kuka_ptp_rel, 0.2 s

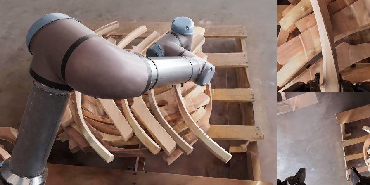R joints 45 -127 110 -94 -71 -42, 372 -362 642, 47 0 -88, -2 100 -2, 87. L joints 69 -49 87 -127 -90 -40, 688 186 204, -1 1 -100, -34 94 1, 35. Camera 6 13 1077, 53 28 -80, 39 -92 -7

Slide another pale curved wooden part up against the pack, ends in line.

L: PTP_REL {A1 0.89, A2 0.07, A3 -0.20, A4 0.17, A5 0.02, A6 1.96}
L: GRIP(0.0)
